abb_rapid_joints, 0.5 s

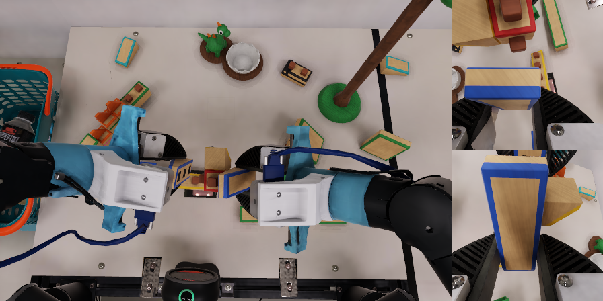R joints 24 64 -54 40 54 -88, 211 -47 219, 25 69 -68, 93 1 36, 31. L joints -29 71 -66 -27 64 89, 226 61 216, 20 -57 -80, -91 20 -37, 31. Camera 117 -22 690, 28 1 -96, 1 -100 0
T_ROB_R: MoveAbsJ [23.9,63.9,-53.8,39.6,54.3,-88.3], vmax, fine, tool0;
T_ROB_R: g_MoveTo 30.7;
T_ROB_L: MoveAbsJ [-28.8,71.4,-65.7,-27.2,63.5,88.6], vmax, fine, tool0;
T_ROB_L: g_MoveTo 31.2;

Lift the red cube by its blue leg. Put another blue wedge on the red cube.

T_ROB_R: g_MoveTo 0.0;
T_ROB_L: MoveAbsJ [-32.1,72.0,-65.8,-26.1,61.2,85.3], vmax, fine, tool0;
T_ROB_L: g_MoveTo 0.0;
